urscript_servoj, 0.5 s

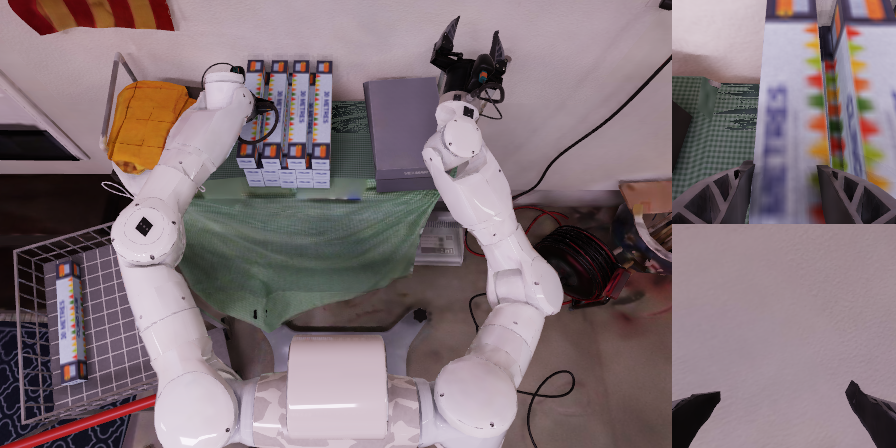R joints -30 -53 50 -89 66 9 -49, 690 -270 379, 95 -25 16, -20 -94 -29, 88. L joints -8 -63 14 -49 -129 48 33, 697 221 128, 56 0 -83, 1 -100 0, 37. Camera 18 1 1024, 38 0 -93, 0 -100 0
servoj([-0.5310, -0.9279, 0.8754, -1.5526, 1.1559, 0.1510, -0.8547]) # right
rq_move(1) # right
servoj([-0.1461, -1.0979, 0.2396, -0.8521, -2.2441, 0.8384, 0.5771]) # left
rq_move(147) # left

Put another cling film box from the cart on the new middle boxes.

servoj([-0.1473, -1.0985, 0.2397, -0.8561, -2.2456, 0.8398, 0.5762]) # left
rq_move(91) # left
